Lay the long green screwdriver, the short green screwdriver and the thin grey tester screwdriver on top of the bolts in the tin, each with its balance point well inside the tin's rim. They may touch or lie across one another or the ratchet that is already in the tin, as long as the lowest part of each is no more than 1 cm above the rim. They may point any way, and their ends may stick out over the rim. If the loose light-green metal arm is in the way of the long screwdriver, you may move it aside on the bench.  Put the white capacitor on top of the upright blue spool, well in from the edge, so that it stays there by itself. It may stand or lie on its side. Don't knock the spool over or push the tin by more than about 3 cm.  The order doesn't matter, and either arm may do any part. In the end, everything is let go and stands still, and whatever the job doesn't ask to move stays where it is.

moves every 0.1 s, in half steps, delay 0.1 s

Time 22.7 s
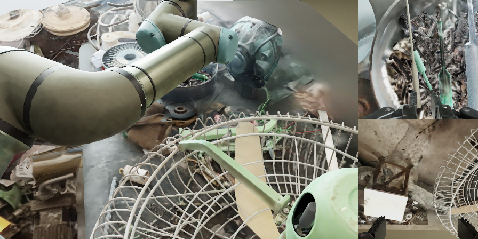C540 R604586223533589532430500572088 L506673501506597525542474587020

L498462490
L489440461497500500500
L482432436496500502500
L470444396492500503500
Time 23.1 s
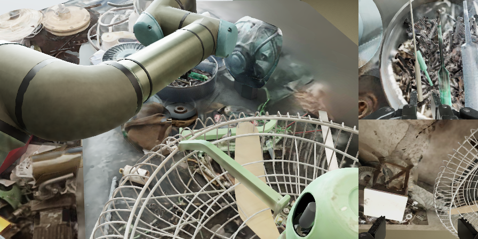C540 R604586223533589532430500572088 L504663493506597523542477588020

L464464375490500505500
L455486361489502504512
L452492364489504504512
L446498362489506504521
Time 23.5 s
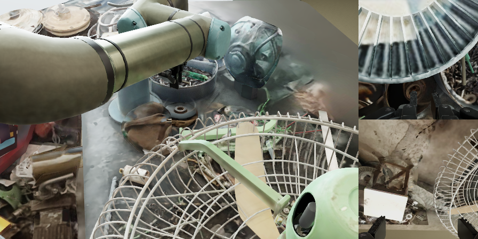C540 R604586223533589532430500572088 L496661471504598517544483588031

L448498360489506504510
L446502356487504502519
L447504357487504502510
L446508356487504502512
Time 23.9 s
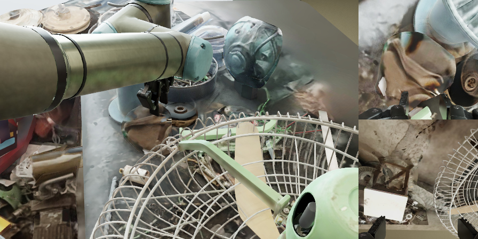C540 R604586223533589532430500572088 L486661445502600509546491588050

L447510357489504504500
L451520368490504502500
L456526381490504502500
L471530421493502502500
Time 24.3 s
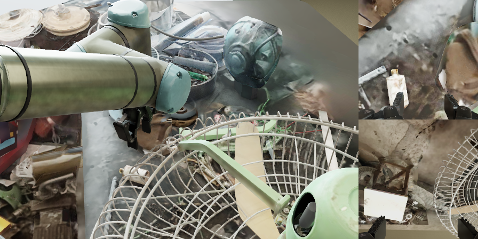C540 R604586223533589532430500572088 L476665420501600502549498587053

L484530451
L496520483
L498508493
hold
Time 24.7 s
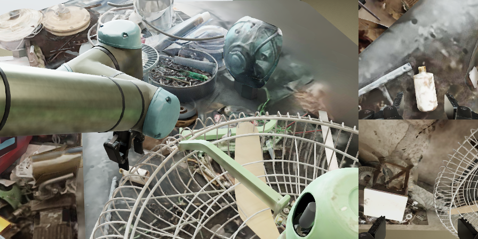C540 R604586223533589532430500572088 L474669414500600500549500587053

hold
L502516504500502500500
L502534507
L502554507500504500500
L500560503
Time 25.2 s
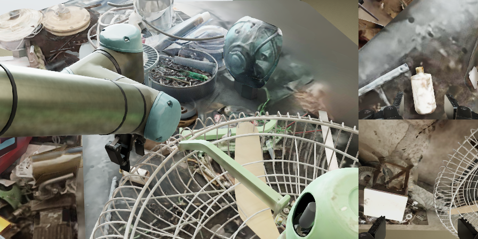C540 R604586223533589532430500572088 L475673415500600500550500587053

L499556501
L499546501
L499532499
L499524499
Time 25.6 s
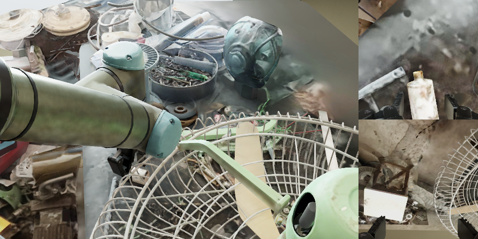C540 R604586223533589532430500572088 L475682415500600500551500586053

L499512499500500500460
L499506501500500500460
L499502499500500500460
L499502499500500500463
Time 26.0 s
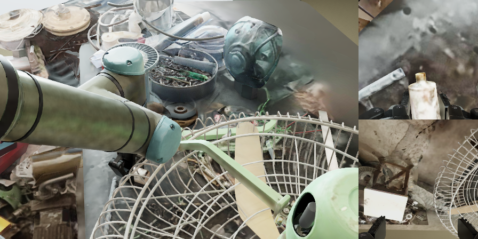C540 R604586223533589532430500572088 L475683415500600500551500586036

L500502500500500500465
L500502500499500501465
L500502500499500501465
hold
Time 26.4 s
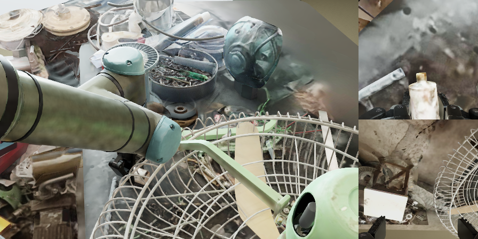C540 R604586223533589532430500572088 L475683415500600500551500586035

hold
hold
L499490501
L497480503
L497452513500502500490
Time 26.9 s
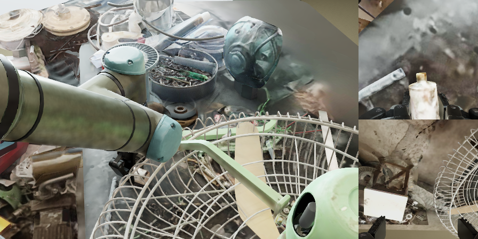C540 R604586223533589532430500572088 L475682415499600500551501586035

L494434524501504499490
L489412549501506499490
L483404565501508499490
L478394585500510500490
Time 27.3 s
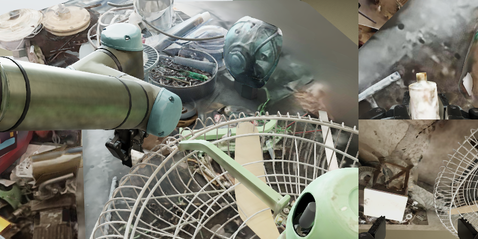C540 R604586223533589532430500572088 L473666424500600500555500584035

L477394592500512500490
L478394598500514500490
L478396598500514500490
L483396595501512501490
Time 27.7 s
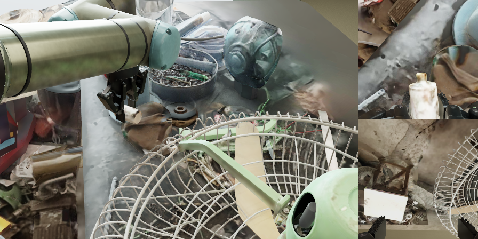C540 R604586223533589532430500572088 L469646442500600500562500579035

L489396594501512501490
L493418601501514501490
L497440612500514500490
L497470615499514499490
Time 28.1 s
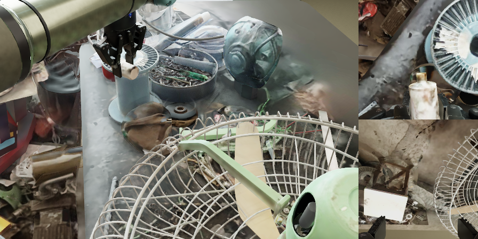C540 R604586223533589532430500572088 L468632458499600501567500574035

L497484609499512499490
L496508592499510499490
L496522580500508500490
L496536553499506499490
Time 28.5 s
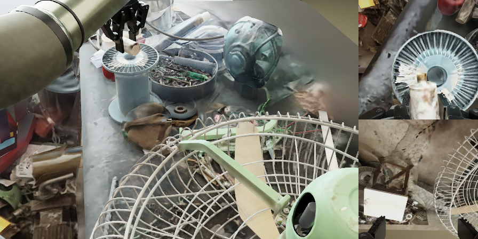C540 R604586223533589532430500572088 L468632476500600500572500569035

L496540534
L497536513
L498526509
L499514501
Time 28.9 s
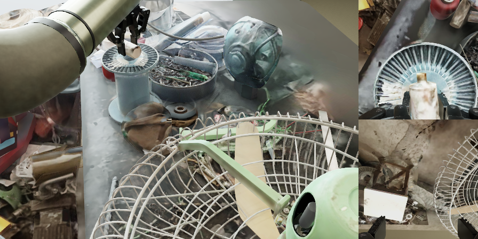C540 R604586223533589532430500572088 L468638481500600500573500568035

L499504501
hold
hold
hold
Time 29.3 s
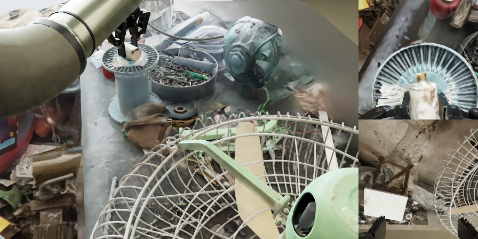C540 R604586223533589532430500572088 L468639481500600500573500568035

hold
L499500501500502500530
L499500501500502500530
L500500500500502500530
L499500499500500500523
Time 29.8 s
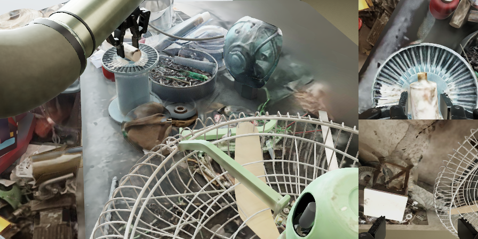C540 R604586223533589532430500572088 L468639481500600500574500567054

L499488499500500500511
L499476499
L498444493500500500511
L496426489500500500511
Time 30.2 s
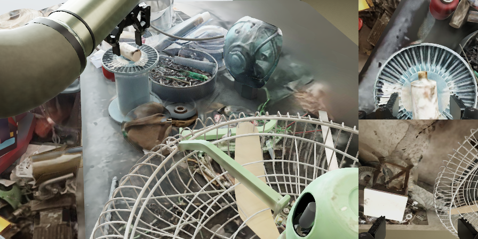C540 R604586223533589532430500572088 L468635481500600499574500567065

L496402478500500500522
L495392472501500501512
L497410473501500501512
L497434479
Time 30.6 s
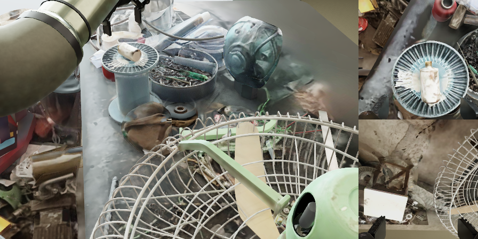C540 R604586223533589532430500572088 L467618476500600500574501567087

L499470489
L501484493
L503496500
L501496499
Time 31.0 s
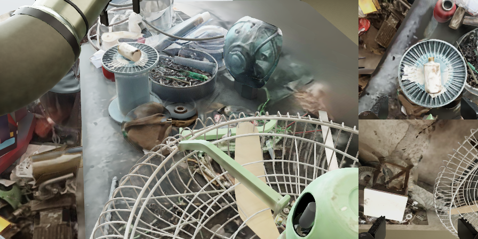C540 R604586223533589532430500572088 L466614475500600500574501567087

L503496500
hold
hold
hold
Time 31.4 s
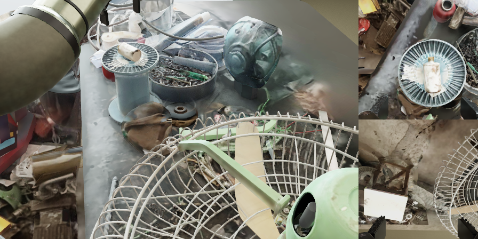C540 R604586223533589532430500572088 L467614475500600500574500567087

hold
hold
hold
hold
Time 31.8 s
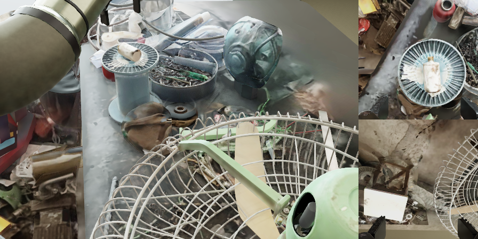C540 R604586223533589532430500572088 L467614475500600500574500567087

hold
hold
hold
hold
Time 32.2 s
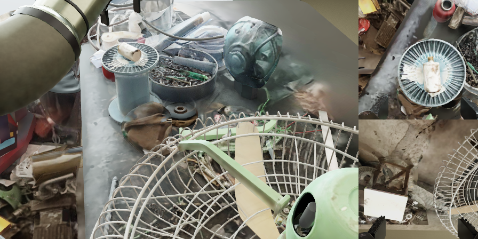C540 R604586223533589532430500572088 L467614475500600500574500567087

hold
hold
hold
hold
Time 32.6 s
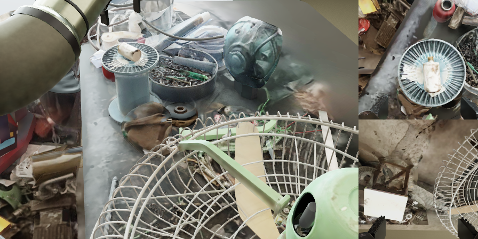C540 R604586223533589532430500572088 L467614475500600500574500567087

done
